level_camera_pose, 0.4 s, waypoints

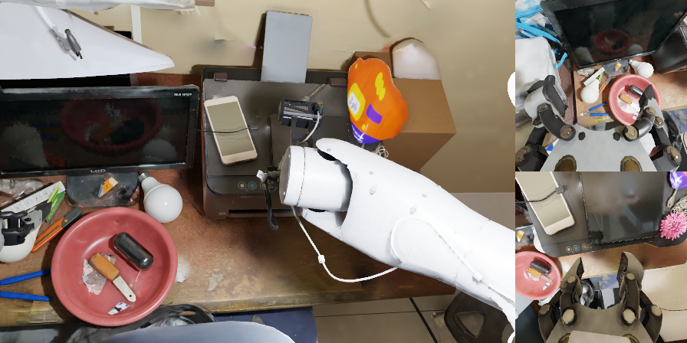R 191 765 388, 6 88 46, 100 -4 -6, 58. L -263 732 297, 6 56 82, 100 1 -7, 121. Camera 1037, 15 88 45, 99 -16 0
R548691347506588546600496494058 L434683324506556582600501493121

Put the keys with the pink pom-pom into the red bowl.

R586693358528588538586495449058
